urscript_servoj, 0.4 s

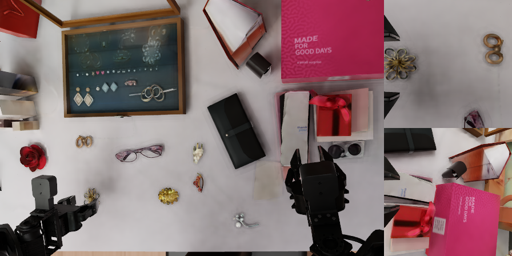R joints 53 -82 15 -141 -66 0 -46, 244 -257 176, 63 11 -76, 17 -99 0, 33. L joints 66 51 4 -128 67 36 34, 86 322 43, 21 0 -98, -1 -100 0, 66. Camera 309 -216 876, -2 27 -96, 1 -96 -27
servoj([0.9299, -1.4385, 0.2638, -2.4561, -1.1457, 0.0021, -0.7962]) # right
rq_move(176) # right
servoj([1.1534, 0.8954, 0.0623, -2.2335, 1.1636, 0.6248, 0.5948]) # left
rq_move(97) # left

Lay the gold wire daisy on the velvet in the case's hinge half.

rq_move(178) # right
servoj([1.0805, 0.8829, -0.0060, -2.1501, 1.1121, 0.6120, 0.5462]) # left
rq_move(99) # left
